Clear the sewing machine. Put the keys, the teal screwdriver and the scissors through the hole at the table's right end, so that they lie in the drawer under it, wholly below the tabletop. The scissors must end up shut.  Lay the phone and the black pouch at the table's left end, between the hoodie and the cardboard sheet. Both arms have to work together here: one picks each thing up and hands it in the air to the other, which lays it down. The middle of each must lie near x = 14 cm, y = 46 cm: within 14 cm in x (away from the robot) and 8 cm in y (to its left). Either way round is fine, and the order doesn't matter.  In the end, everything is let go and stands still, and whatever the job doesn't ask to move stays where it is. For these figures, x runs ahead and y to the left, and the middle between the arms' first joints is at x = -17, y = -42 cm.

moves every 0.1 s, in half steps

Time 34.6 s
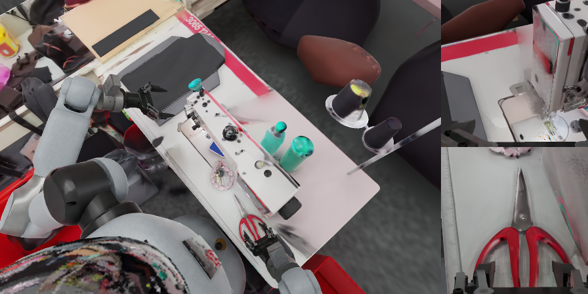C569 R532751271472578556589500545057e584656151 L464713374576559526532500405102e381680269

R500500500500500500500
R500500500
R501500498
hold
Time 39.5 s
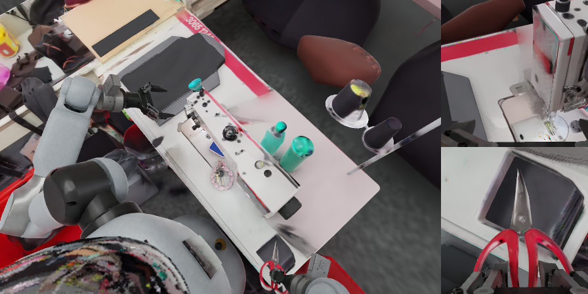C569 R547738234484598509589519458029e597610163 L464713374576559526532500405102e381680269

R491542520489508494490e534508610
R498542518499504497490
R504542520506502500490
R507534517510502501490
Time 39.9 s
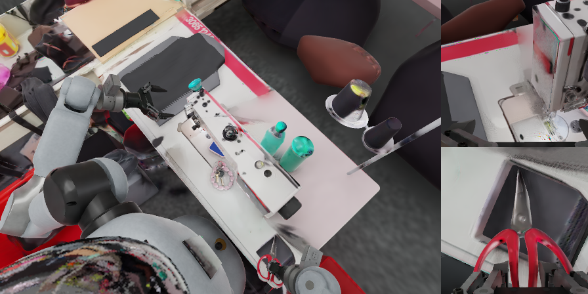C569 R547746238485598510588518455029e601613175 L464713374576559526532500405102e381680269

R508526515510500501490
R508524513510500503490
R510524514511500504490
R514522515513500506490
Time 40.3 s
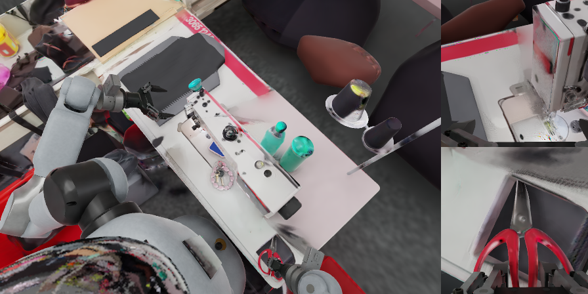C569 R548750242483597518588524458029e601616173 L464713374576559526532500405102e381680269

R515522513513498506490
R519522512514496509490
R519520512515494511490
R524522512515494511490
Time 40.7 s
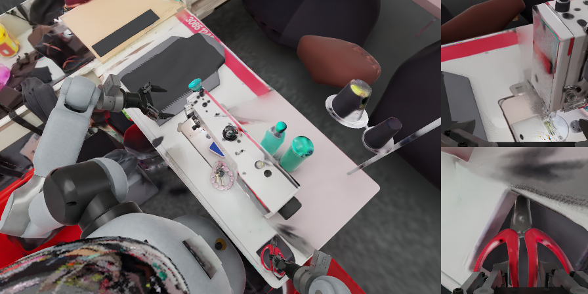C569 R551754246474592528587535465029e600618169 L464713374576559526532500405102e381680269

R522522511515492513490
R522522511515488511490
R523520514516484509490
R521522513515482500490
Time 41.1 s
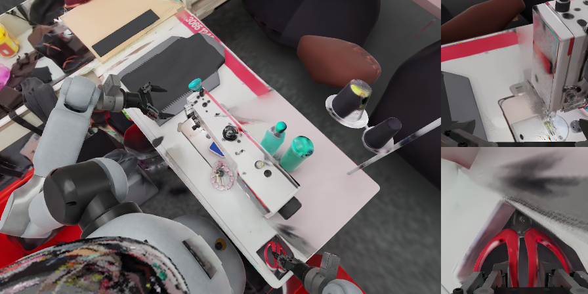C569 R554757249464586536587545479029e600620170 L464713374576559526532500405102e381680269

R520522515514480494490
R512520510514482483490
R510518507514486475490e497516491
R497514503515490471490e495518482
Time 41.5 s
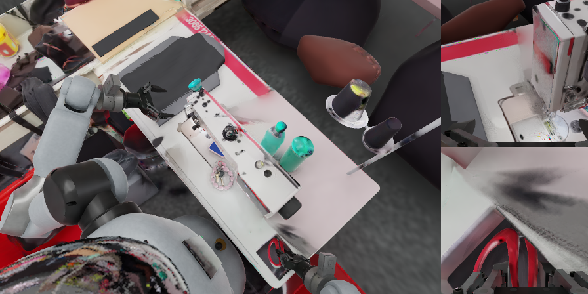C569 R558761252472587541594532494029e601623171 L464713374576559526532500405102e381680269

R494512504516492469490
R491510503516492469490
R491510503515492471490
R489506501510494482490
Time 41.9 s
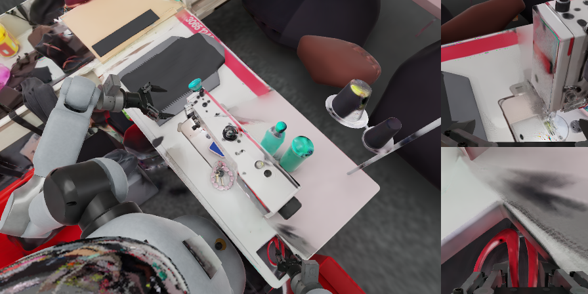C569 R559763253489586550599511502029e600626170 L464713374576559526532500405102e381680269

R487506500505496491490
R492506504507496490490
R491510503507494490490
R489510501505494491490
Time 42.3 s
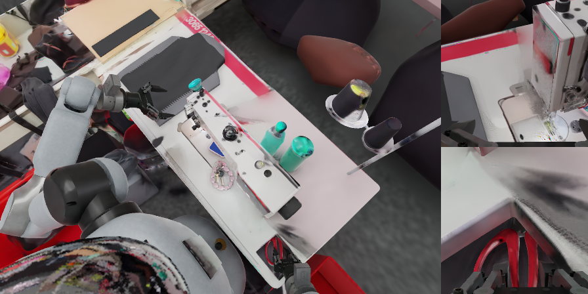C569 R558765254494584553600504506029e600629171 L464713374576559526532500405102e381680269

R494508500504496493490
R496504499
hold
hold
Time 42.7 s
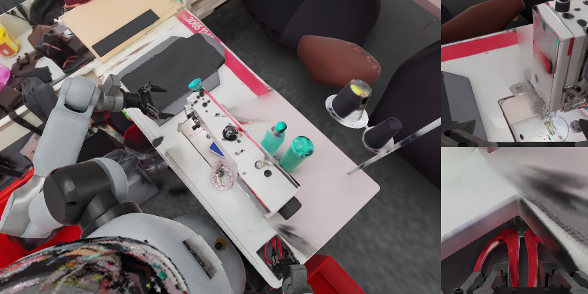C569 R557765254495584555600502507029e600630172 L464713374576559526532500405102e381680269

hold
R502500501500500500515
R500500500500500500515
R500500500500500500513
R500500500500500500505
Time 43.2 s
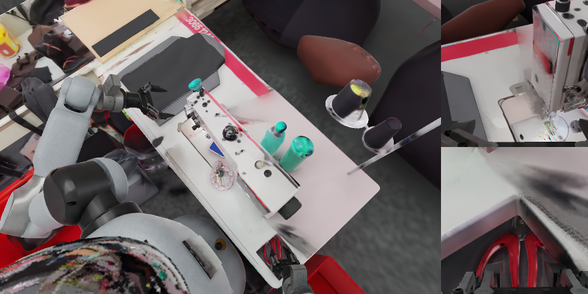C569 R557765254495584555600502507042e600630172 L464713374576559526532500405102e381680269

hold
hold
hold
R500474494
R502446488
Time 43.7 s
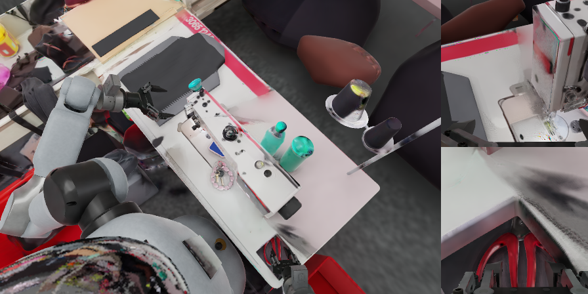C569 R557762253495584554600501507042e600628169 L464713374576559526532500405102e381680269

R496424486
R492418485
R479410487502498501500
R470406490502494501500e451462403
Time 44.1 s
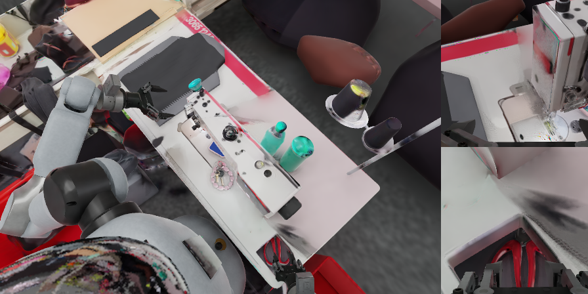C569 R555747249494584554600501509042e596618157 L464713374576559526532500405102e381680269

R450430511506484502500e474482450
R441456534510478503500
R448476532508480502500
R448484532506478502494
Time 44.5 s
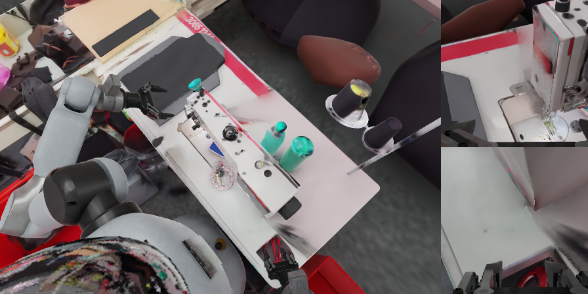C569 R545738254486581557597501522042e595616156 L464713374576559526532500405102e381680269

R438486535506474502493
R440486536508474502495
R440488537506476502495
R441492540506476500500
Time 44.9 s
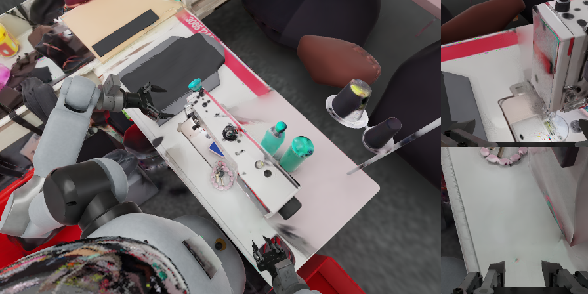C569 R534736262475579557592500539035e600618168 L464713374576559526532500405102e381680269

R445492541506478500500e517522558
R449498542504484501500e515528559
R447502548504486501500
R446502550502486501500
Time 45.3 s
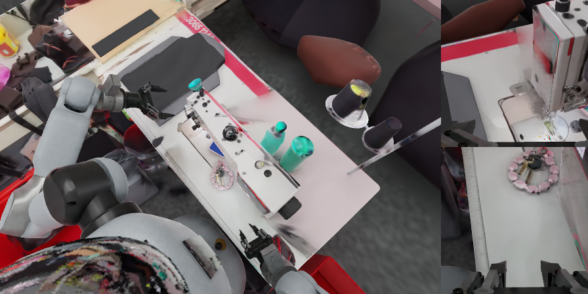C569 R523735271468577556587500550034e603623182 L464713374576559526532500405102e381680269

R450506551502488501500
R453508556502492501500
R456512553500494500500
R469508536e497532543
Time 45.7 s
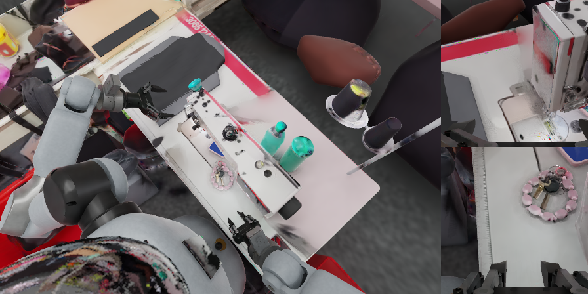C569 R514737281465576554584499554034e603629197 L464713374576559526532500405102e381680269

R478506531e495528530
R478508529500498500500
R478506531
R484506524
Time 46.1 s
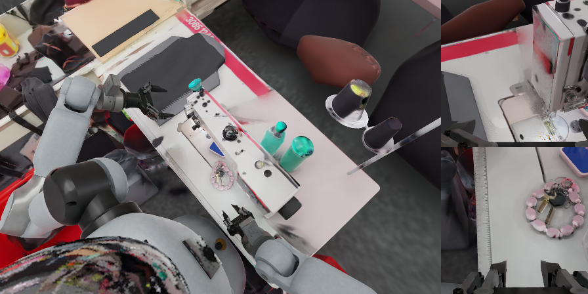C569 R510738287465576554583499556034e602633204 L464713374576559526532500405102e381680269

R486504519
R489504513500498500500
R493504510
R494504511
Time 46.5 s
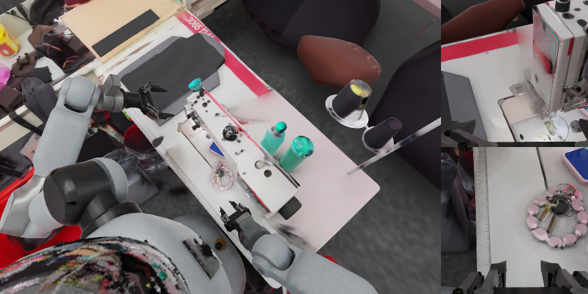C569 R507738289464576554583499556034e602634207 L464713374576559526532500405102e381680269

R493502508
R493502508
R493504508
R496504507
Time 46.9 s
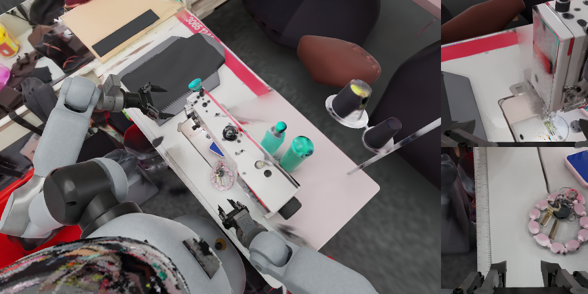C569 R506739291464576554583499556034e601636209 L464713374576559526532500405102e381680269

R499502504
hold
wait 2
R490508526500512500500
R477514553500524500500
